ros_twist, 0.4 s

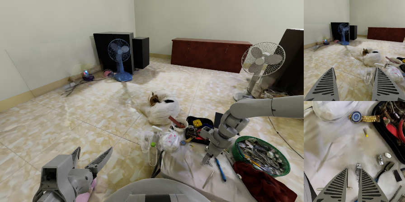R 440 -299 31, 7 7 -100, 59 -81 -2, 35. L 337 246 280, 94 -3 -34, -2 -100 2, 119. Base. Camera 35 25 711, 84 -1 -55, -1 -100 0

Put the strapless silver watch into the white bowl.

right_twist: {linear: {x: 0.010, y: -0.037, z: 0.008}, angular: {x: -0.06, y: 0.00, z: -0.04}}
right_gripper: {position: 0.036}
left_twist: {linear: {x: 0.000, y: 0.000, z: 0.000}, angular: {x: 0.00, y: 0.00, z: 0.00}}
left_gripper: {position: 0.119}
cmd_vel: {linear: {x: 0.000, y: 0.000}, angular: {z: 0.000}}
